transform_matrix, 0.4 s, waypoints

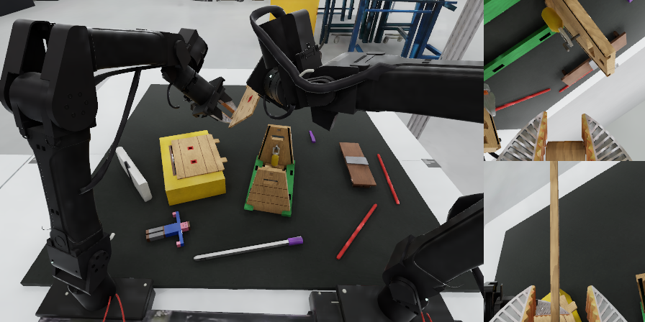R 329 -41 333, 93 15 -32, -5 -84 -54, 27. L 383 41 212, 12 -70 -70, 79 -36 50, 19. Camera -208 -4 563, 76 3 -65, 4 -100 0
right matrix: 0.354 -0.053 0.934 0.329 -0.526 -0.837 0.152 -0.041 0.773 -0.545 -0.325 0.333; gripper: 0.027
left matrix: 0.602 0.789 0.123 0.383 0.616 -0.360 -0.700 0.041 -0.508 0.497 -0.703 0.212; gripper: 0.019

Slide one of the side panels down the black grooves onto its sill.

right matrix: 0.373 -0.036 0.927 0.335 -0.525 -0.832 0.179 -0.036 0.765 -0.554 -0.329 0.331; gripper: 0.028
left matrix: 0.602 0.789 0.123 0.382 0.616 -0.360 -0.700 0.041 -0.508 0.497 -0.703 0.212; gripper: 0.000
